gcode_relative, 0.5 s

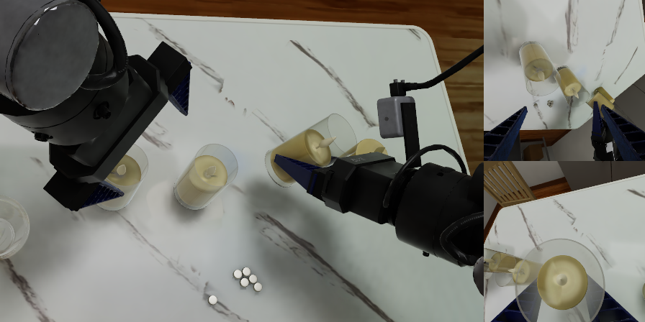R 374 -113 89, 60 49 -63, 25 -87 -43, 51. L 362 78 146, 6 -49 -87, 70 -60 38, 103. Camera 151 199 716, 31 -34 -89, -11 -94 32

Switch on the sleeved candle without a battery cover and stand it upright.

T1 G91 G1 X-6.4 Y-9.3 Z-36.9 A-19.3 B-4.6 C0.3 S8.5
T2 G91 G1 X-18.5 Y9.0 Z-22.2 A10.8 B-9.9 C-14.8 S103.4
